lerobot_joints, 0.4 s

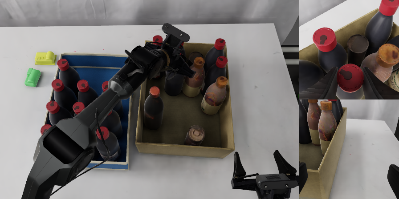R joints 4 2 1 -5 19 4, 180 -294 166, 97 2 -26, 3 -100 2, 100. L joints -38 131 -125 -3 43 1, 479 -103 199, 55 -46 -70, -64 -77 -1, 30. Camera -3 0 865, 46 -2 -89, -2 -100 1
{"right_j1.pos": 3.9, "right_j2.pos": 1.7, "right_j3.pos": 0.7, "right_j4.pos": -5.2, "right_j5.pos": 19.3, "right_j6.pos": 4.4, "right_grip.pos": 100, "left_j1.pos": -37.8, "left_j2.pos": 130.8, "left_j3.pos": -124.9, "left_j4.pos": -2.7, "left_j5.pos": 43.4, "left_j6.pos": 1.4, "left_grip.pos": 31}

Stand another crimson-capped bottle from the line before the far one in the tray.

{"right_j1.pos": 3.9, "right_j2.pos": 1.7, "right_j3.pos": 0.7, "right_j4.pos": -5.2, "right_j5.pos": 19.3, "right_j6.pos": 4.4, "right_grip.pos": 100, "left_j1.pos": -37.8, "left_j2.pos": 129.2, "left_j3.pos": -127.2, "left_j4.pos": -2.7, "left_j5.pos": 46.0, "left_j6.pos": 1.4, "left_grip.pos": 0}
